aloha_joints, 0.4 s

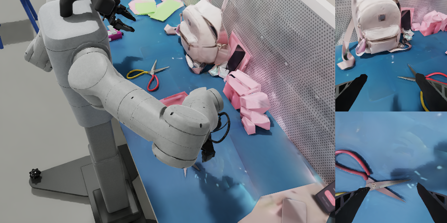R joints -156 24 123 -121 139 35 -46, 288 -260 78, 0 0 -100, 14 -99 0, 82. L joints 122 -79 -152 -120 1 30 -81, 263 407 191, 76 -30 -57, -37 -93 0, 82. Camera -57 -833 1096, 24 60 -77, 93 -36 0
[2.137, -1.377, -2.658, -2.100, 0.018, 0.520, -1.420, 1.00, -2.726, 0.424, 2.149, -2.111, 2.428, 0.620, -0.803, 1.00]

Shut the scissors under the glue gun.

[2.137, -1.377, -2.658, -2.100, 0.018, 0.520, -1.420, 1.00, -2.653, 0.428, 2.092, -2.193, 1.962, 0.876, -0.487, 1.00]
